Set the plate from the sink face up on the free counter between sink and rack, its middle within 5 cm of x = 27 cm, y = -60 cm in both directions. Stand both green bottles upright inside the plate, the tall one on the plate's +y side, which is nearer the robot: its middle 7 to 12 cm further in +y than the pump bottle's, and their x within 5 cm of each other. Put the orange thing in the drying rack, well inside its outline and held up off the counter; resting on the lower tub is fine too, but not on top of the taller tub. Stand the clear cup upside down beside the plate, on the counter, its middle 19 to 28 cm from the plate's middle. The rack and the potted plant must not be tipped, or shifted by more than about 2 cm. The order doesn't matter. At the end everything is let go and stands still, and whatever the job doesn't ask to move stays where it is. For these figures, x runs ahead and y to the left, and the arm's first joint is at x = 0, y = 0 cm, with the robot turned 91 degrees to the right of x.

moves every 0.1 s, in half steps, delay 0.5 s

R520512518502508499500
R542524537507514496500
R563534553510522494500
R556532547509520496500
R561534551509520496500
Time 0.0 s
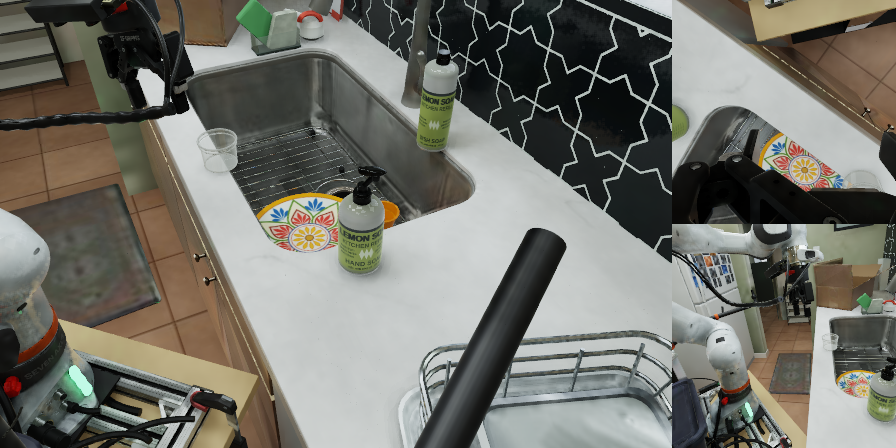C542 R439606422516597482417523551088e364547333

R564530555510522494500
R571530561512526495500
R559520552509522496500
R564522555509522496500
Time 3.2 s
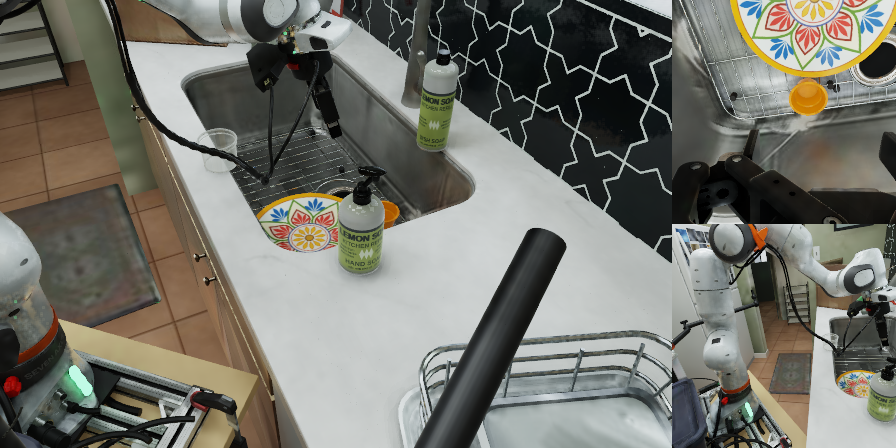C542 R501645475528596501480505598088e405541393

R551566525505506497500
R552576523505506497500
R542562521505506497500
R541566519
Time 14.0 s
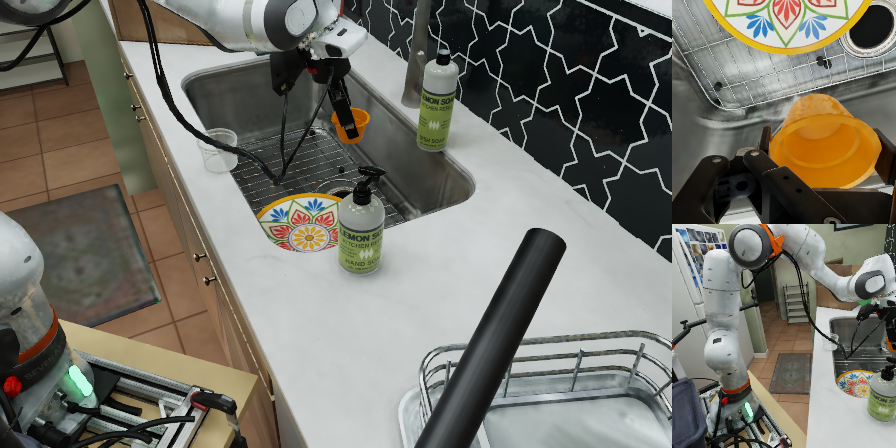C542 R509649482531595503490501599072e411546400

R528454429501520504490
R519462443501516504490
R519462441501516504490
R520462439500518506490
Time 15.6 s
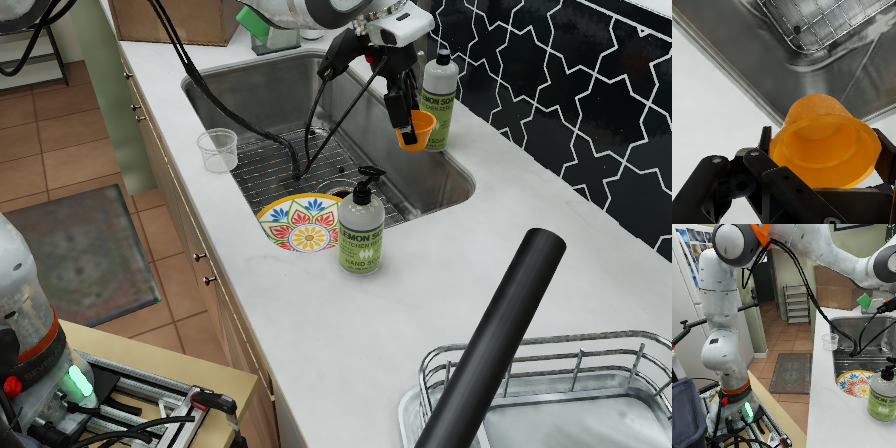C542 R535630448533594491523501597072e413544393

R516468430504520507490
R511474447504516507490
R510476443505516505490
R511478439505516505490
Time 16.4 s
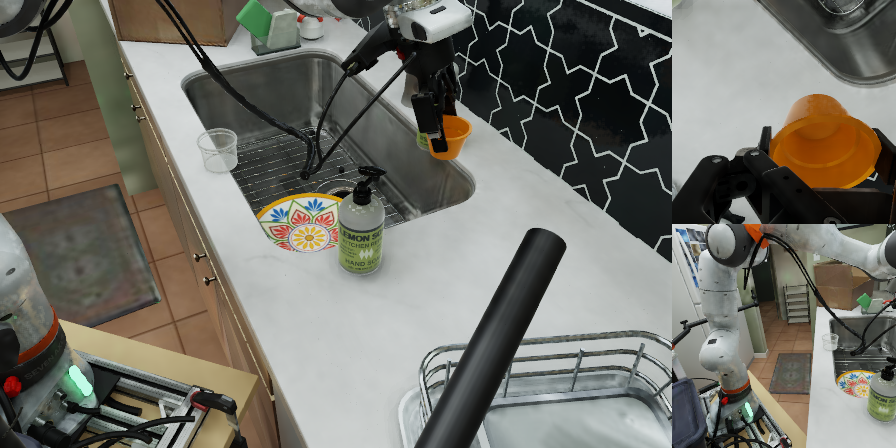C542 R545621429531594486539501592072e415544390

R508482426506518508490
R506486444507514506490
R507488440507514506490
R504492435505514505490
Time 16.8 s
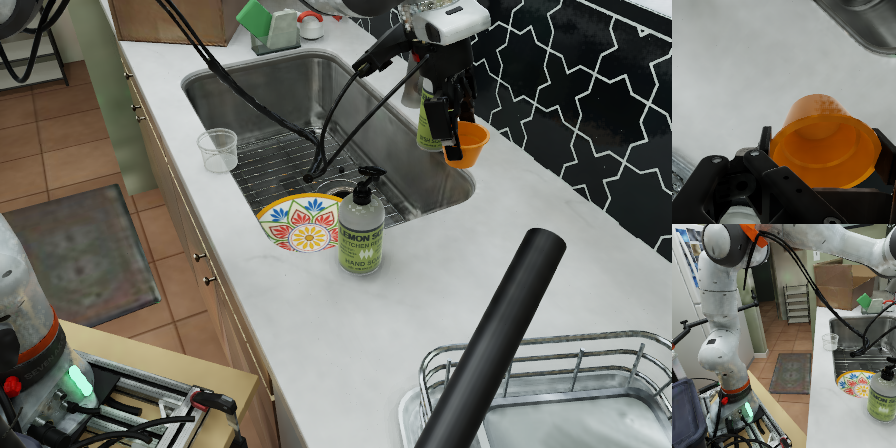C542 R549618418530594483546501589072e416544388

R505492425505516505490
R502494443505512505490
R501494440507514506490
R500494436507514506490
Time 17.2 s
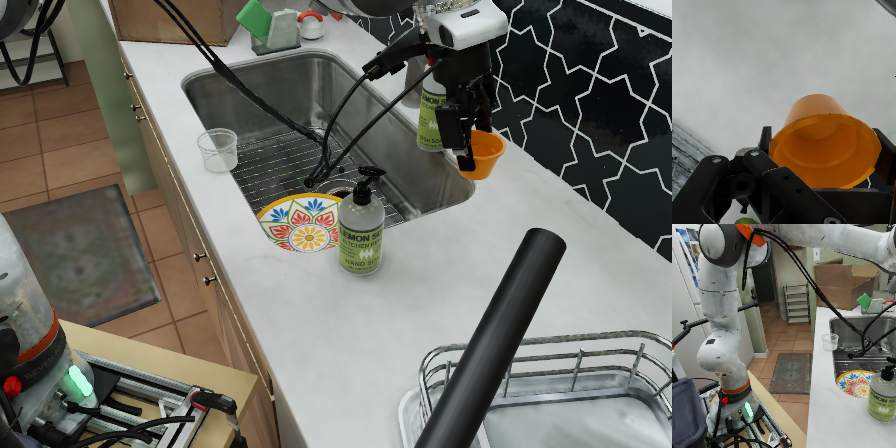C542 R551615407528594481553501585072e417544386

R503494424507516506490
R500496442505512505490
R501498438505512505490
R502498436505512505490
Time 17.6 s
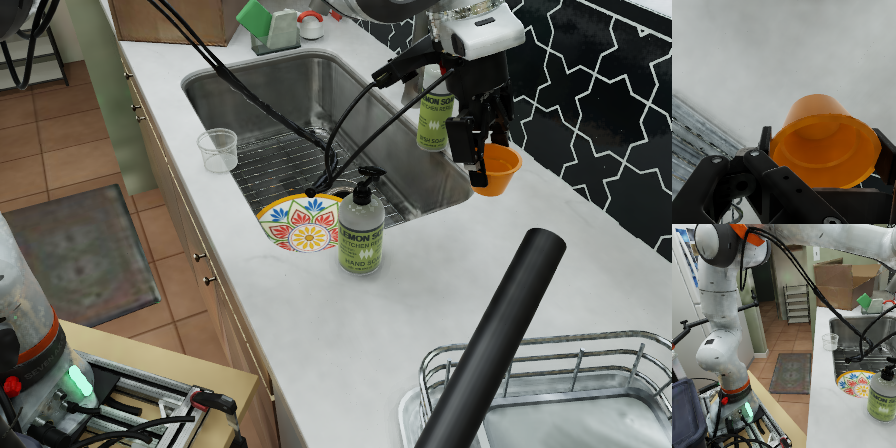C542 R553613396527594479559501580072e418544384

R503498424507514506490
R500498442507512506490
R501498438507512506490
R502498435505510505490
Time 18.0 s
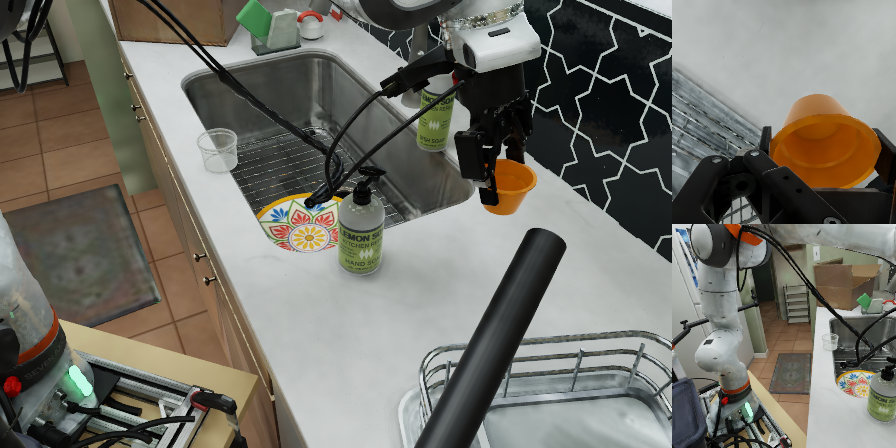C542 R554611384525594477565501576072e418543382

R505496423505512505490
R503498441505508505490
R503498439507508506490
R504498435507510506490
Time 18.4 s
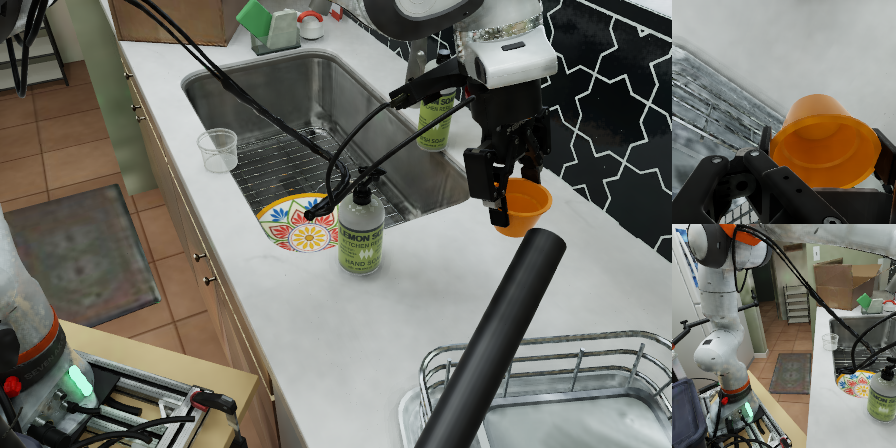C542 R555610373524594476571500570072e419544381

R507498423507512506490
R505500441505508503490
R505502437505508503490
R504504435505510503490
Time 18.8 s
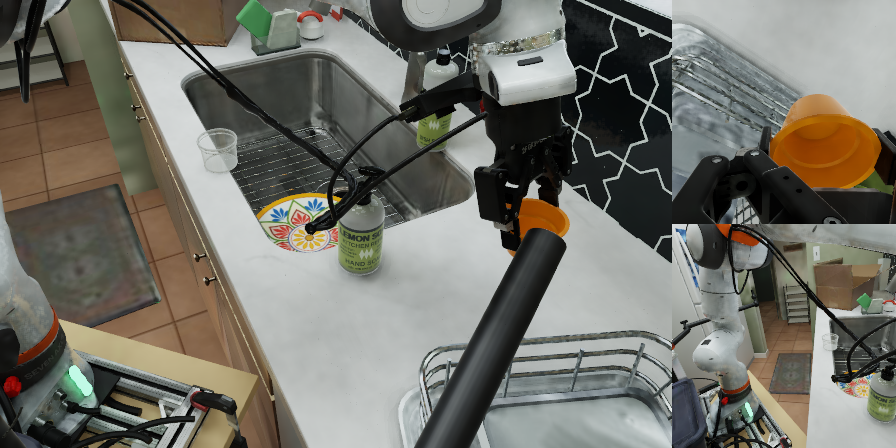C542 R556609362522594474576501565072e421544379

R505506423507512504490
R505506441507508506490
R504510437507508506490
R505512433505510505490
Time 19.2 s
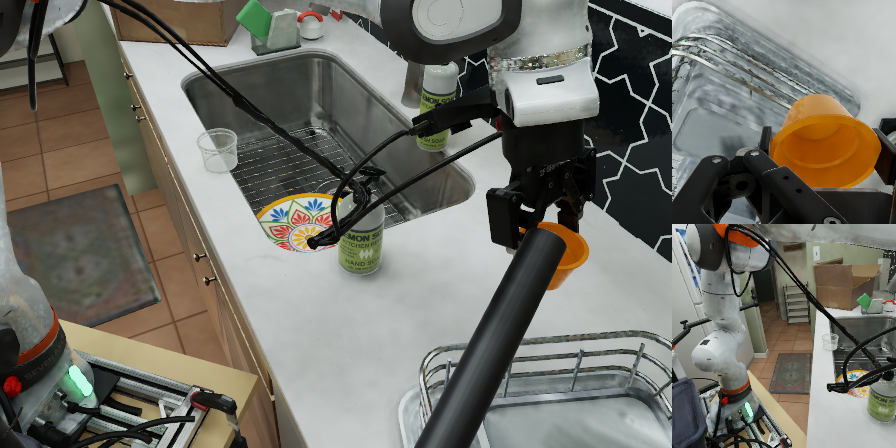C542 R557608350520594472581500559072e424546378

R505514423505512503490
R503512439507508504490
R502518436507508504490
R503522433507510504490
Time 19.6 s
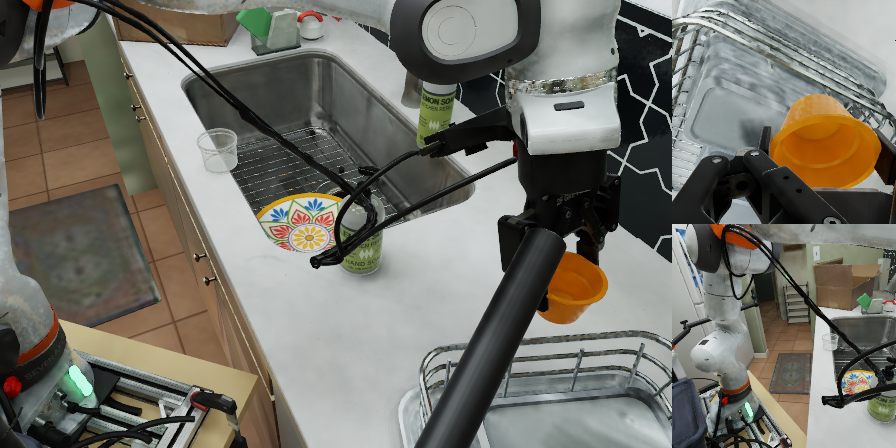C542 R558608340518594471584500554072e426547377

R502526428507510504490
R503522441507508504490
R503532457505504503490
R502538476505500503490
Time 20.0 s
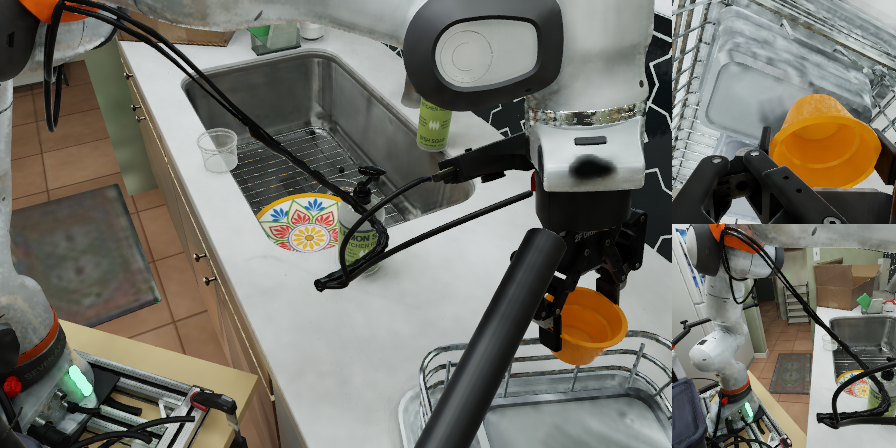C542 R559610327516594470588500547072e430549375

R503542486506498501490
R505538489506498500490
R505534489506498500490
R503530488507498498490
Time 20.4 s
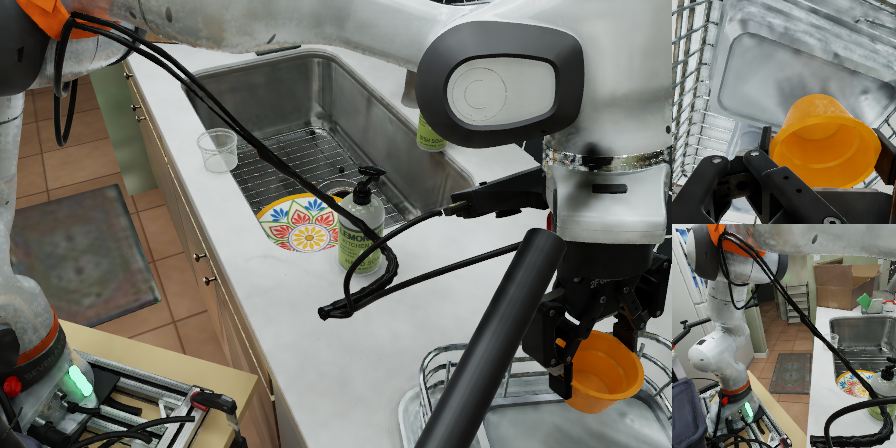C542 R559613316513594469591501541072e434552373

R502528490509496498490
R502528492509496498490
R500528492509496498490
R500528492507496498490
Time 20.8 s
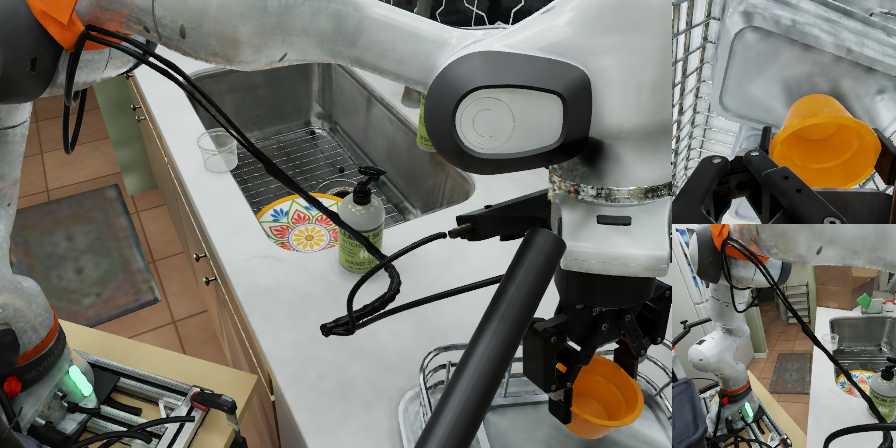C542 R559618314511594468592503539072e436554372

R499522496507496498490
R498518500507496498490
R498514501509496498490
R498512501509496498490
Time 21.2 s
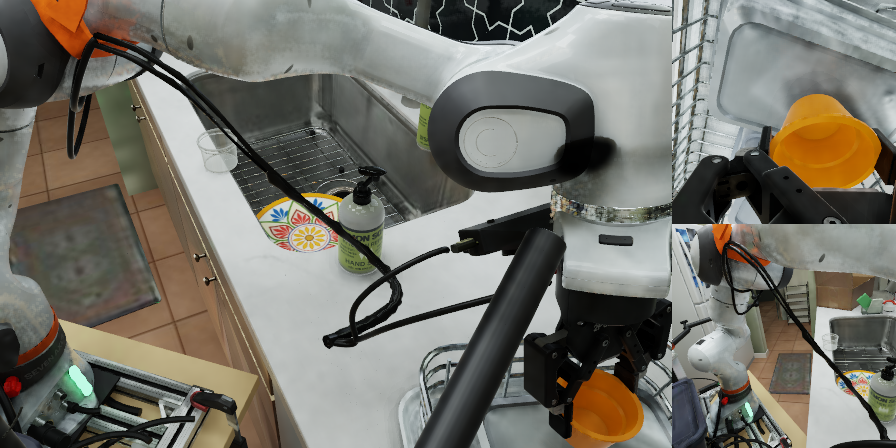C542 R559620312510594468592503538072e438555372

R498512501509496498490
R498512501507496498490
R498510501507496498490
R497506503504496499490
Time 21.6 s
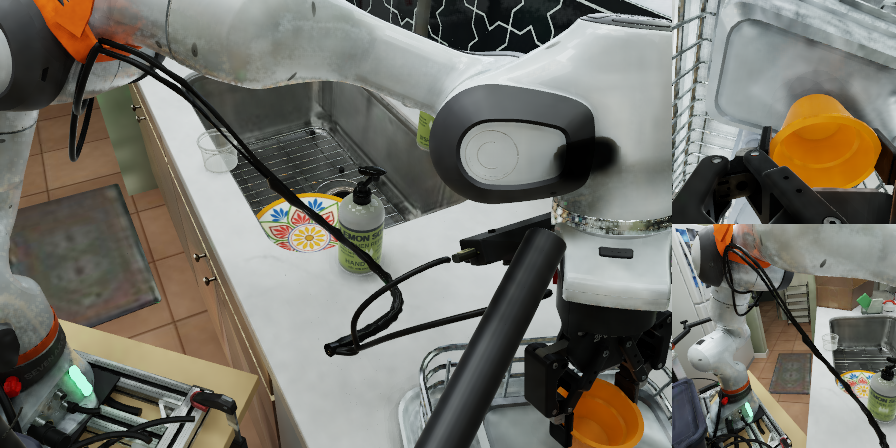C542 R559622311510594468592503538072e438555372

R497502505
R497498505
R498496508
R497496505
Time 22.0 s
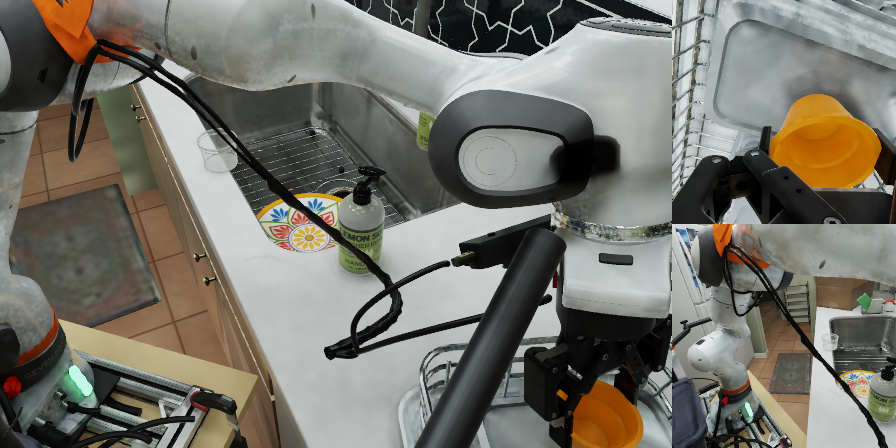C542 R559623311511595469592502539072e438555371

R497496505
R497498503
hold
hold
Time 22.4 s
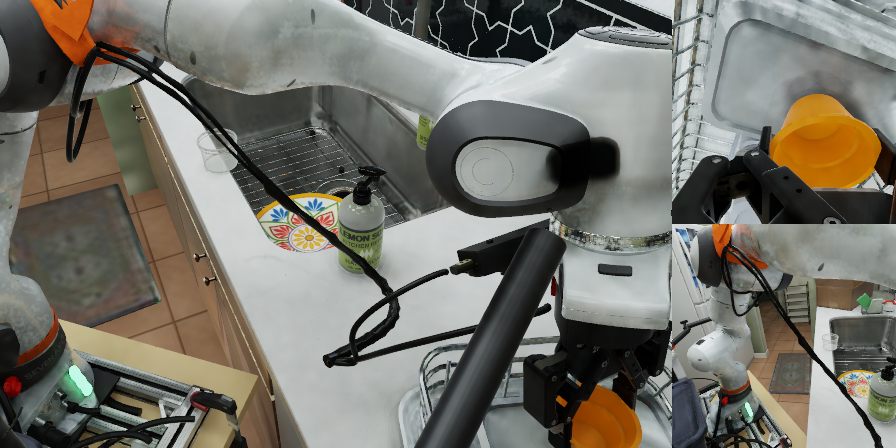C542 R559624310512595471592501540072e438555371

hold
hold
hold
R500506498
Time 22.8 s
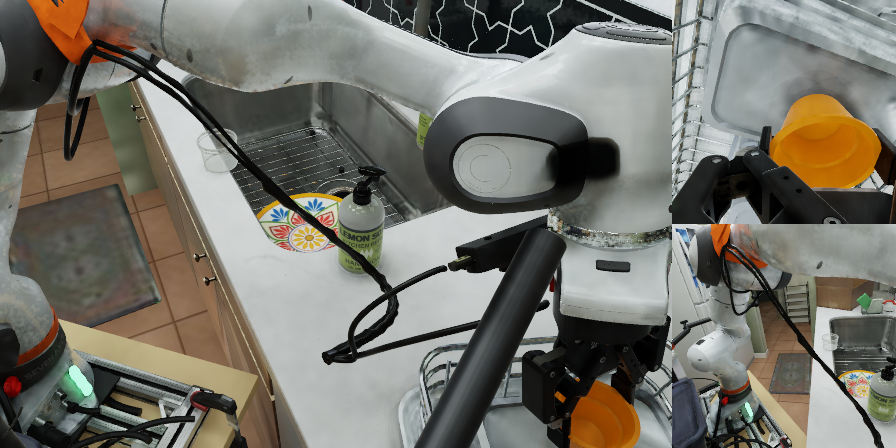C542 R559623311512595472591501540072e438555371

R500512498
R500514498
R501516496
R501518496
R501516496
R503518497
R503518497
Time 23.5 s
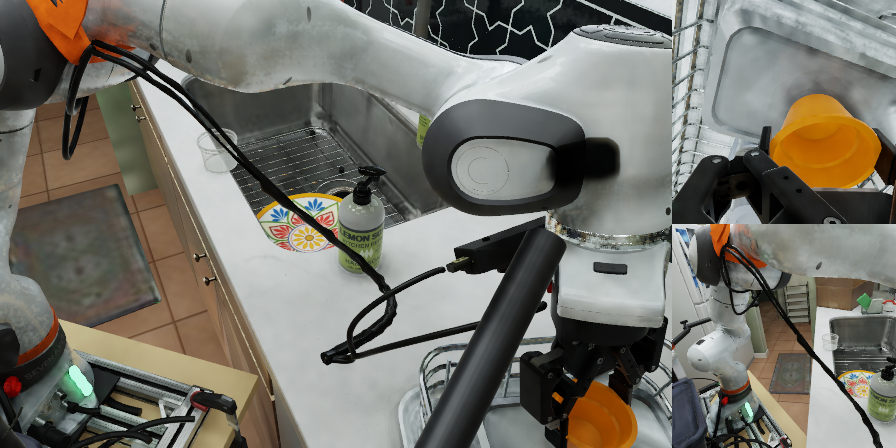C542 R559624312512595472591501540072e438555371

R503516497
R503518497
R502524499
R500526498
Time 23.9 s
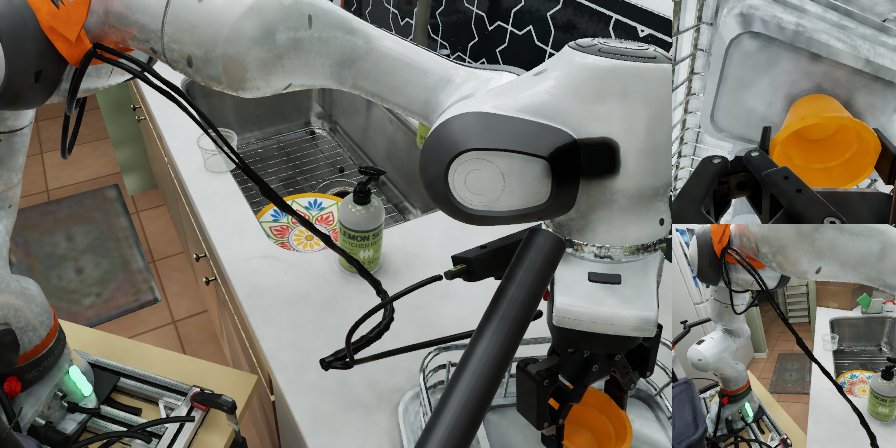C542 R559627311512595472591501541072e438555371

R500500500500500500490
hold
hold
hold
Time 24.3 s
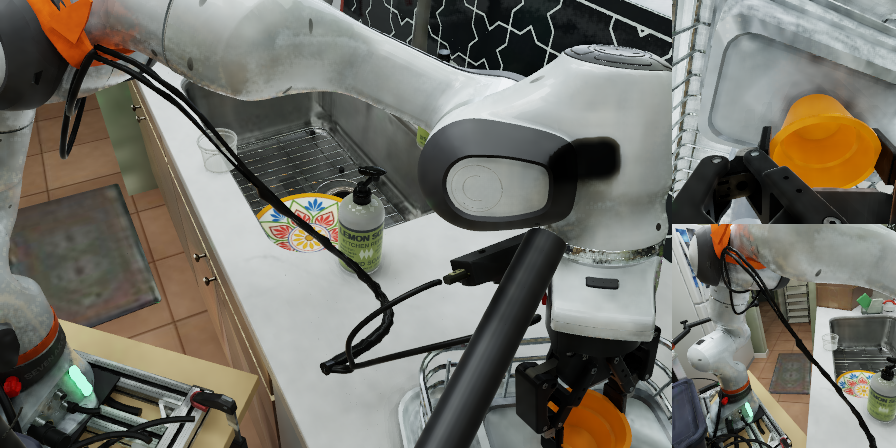C542 R559628311512595472591500541072e438555371

R500500500500500500517
R500502500500500500517
R500500500500500500517
R500500500500500500510
hold
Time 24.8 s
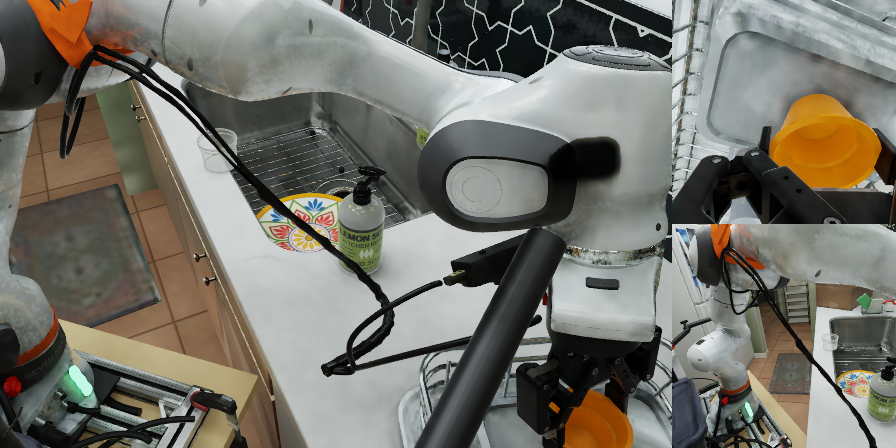C542 R559628311513595472591500541072e438555371

hold
hold
hold
hold
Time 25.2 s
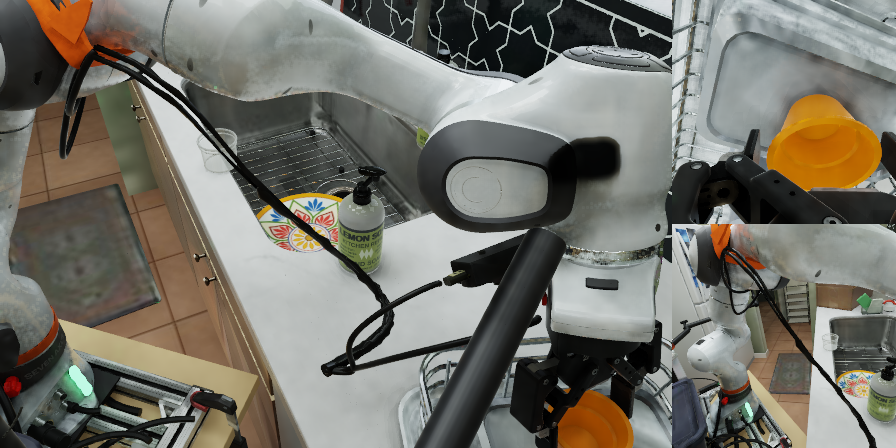C542 R559628311513595472591500541088e437554371

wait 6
R495456513
R487412528
R480392563500494502460
R472390594497488505460
R471428606494484507460
R473470607494482509460
R473504598493482511468
R473518565494490509478
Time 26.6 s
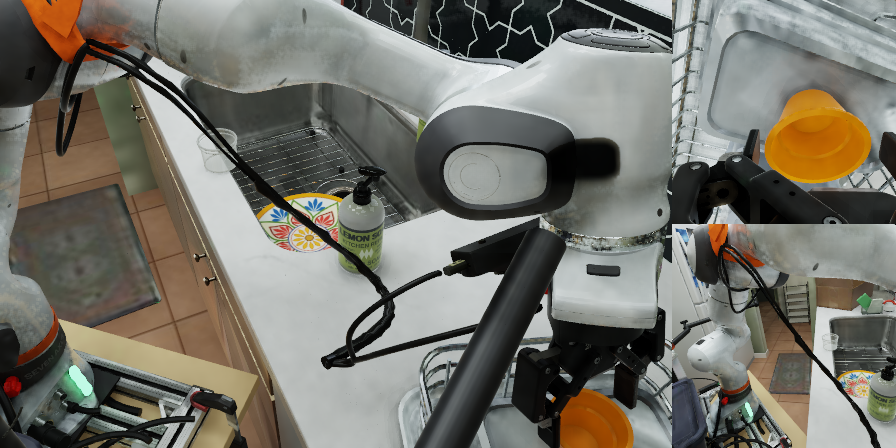C542 R559622313515595473591498542086e436553371

R474518563494490509488
R475514566494488507500
R476512579493484504500
R480508563495488503500
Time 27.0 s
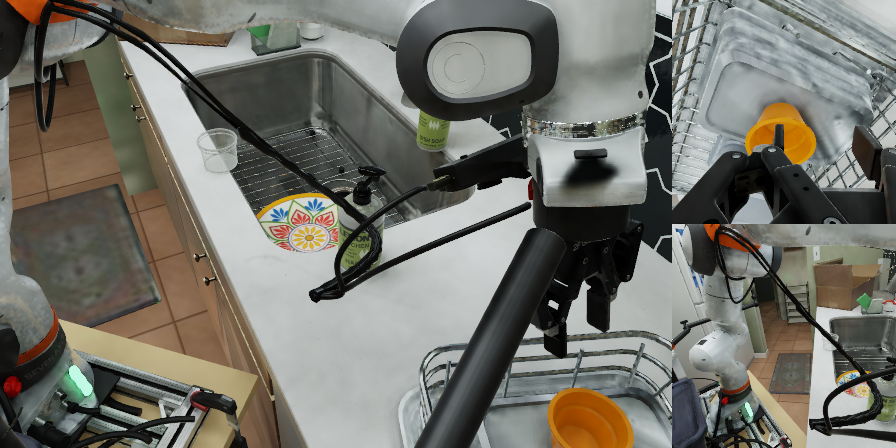C542 R557610329517595474586499551049e429548374

R481508567493488502500
R483508568493488502500
R482510578493484502500
R487508561494488500500
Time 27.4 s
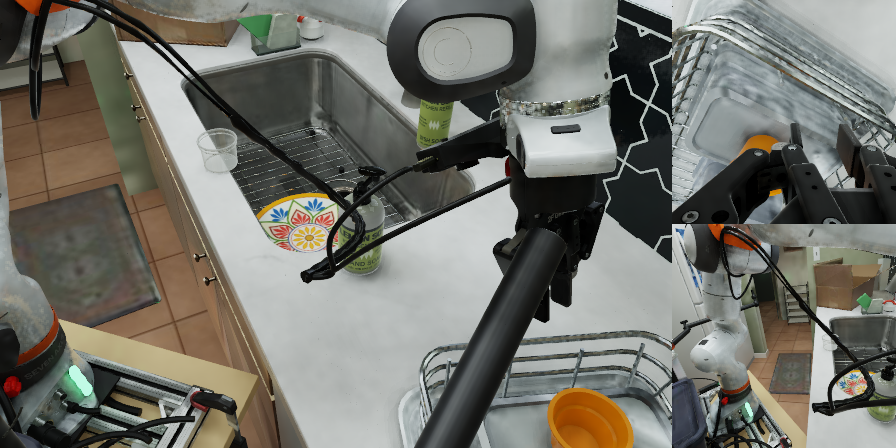C542 R555613341515595474581503558032e426546376

R486508563494488500500
R486510564494488500500
R485510577494486500500
R489508559494488500500
